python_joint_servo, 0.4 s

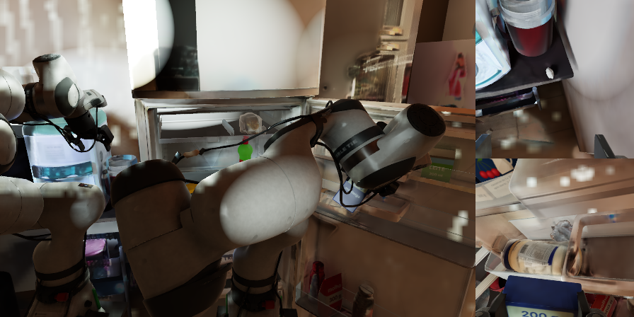R joints -36 -81 -53 -163 -11 119 -25, 149 -537 489, 76 -1 -65, -39 -80 -45, 60. L joints 7 -64 4 -163 -2 128 10, 352 303 518, 50 -1 -87, 0 -100 2, 89. Camera -643 -238 812, 95 4 -30, 5 -100 0
right.servo_j([-0.633, -1.406, -0.933, -2.844, -0.195, 2.069, -0.430])
right.gripper.move(0.060)
left.servo_j([0.129, -1.113, 0.073, -2.841, -0.038, 2.233, 0.172])
left.gripper.move(0.089)

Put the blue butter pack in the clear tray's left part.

right.servo_j([-0.446, -1.383, -0.877, -2.865, -0.125, 2.153, -0.048])
right.gripper.move(0.020)
